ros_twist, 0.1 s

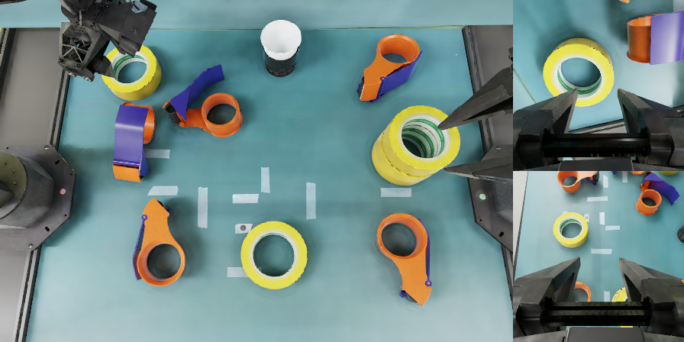R -5 -201 324, -1 71 -70, 100 0 -1, 44. L 237 283 119, 1 0 -100, -96 29 -1, 46. Camera -135 -4 679, 28 4 -96, 1 -100 -4

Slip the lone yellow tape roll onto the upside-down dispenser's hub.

right_twist: {linear: {x: 0.000, y: 0.000, z: 0.000}, angular: {x: 0.00, y: 0.00, z: 0.00}}
right_gripper: {position: 0.044}
left_twist: {linear: {x: -0.006, y: 0.033, z: -0.024}, angular: {x: 0.02, y: 0.02, z: -0.05}}
left_gripper: {position: 0.045}
